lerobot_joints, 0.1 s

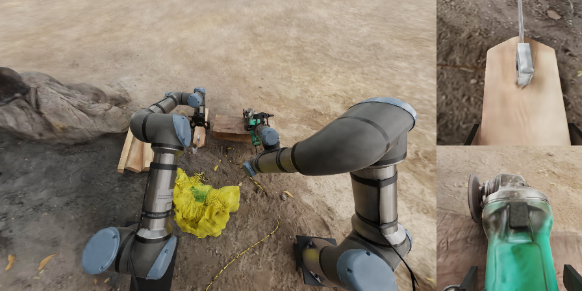R joints -52 -135 -113 21 66 22, 691 -160 144, 74 6 -67, 10 -99 2, 88. L joints -93 -159 -47 -95 91 175, 687 224 20, -52 4 -86, -1 100 5, 88. Camera 86 24 900, 50 5 -87, 7 -100 -2
{"right_j1.pos": -51.8, "right_j2.pos": -135.0, "right_j3.pos": -113.2, "right_j4.pos": 21.0, "right_j5.pos": 65.8, "right_j6.pos": 21.6, "right_grip.pos": 100, "left_j1.pos": -92.8, "left_j2.pos": -158.8, "left_j3.pos": -47.1, "left_j4.pos": -95.1, "left_j5.pos": 90.5, "left_j6.pos": 174.9, "left_grip.pos": 100}

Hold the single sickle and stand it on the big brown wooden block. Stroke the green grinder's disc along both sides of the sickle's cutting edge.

{"right_j1.pos": -52.0, "right_j2.pos": -136.4, "right_j3.pos": -112.5, "right_j4.pos": 21.7, "right_j5.pos": 65.9, "right_j6.pos": 21.5, "right_grip.pos": 95, "left_j1.pos": -92.8, "left_j2.pos": -159.3, "left_j3.pos": -46.6, "left_j4.pos": -95.7, "left_j5.pos": 90.5, "left_j6.pos": 175.0, "left_grip.pos": 54}
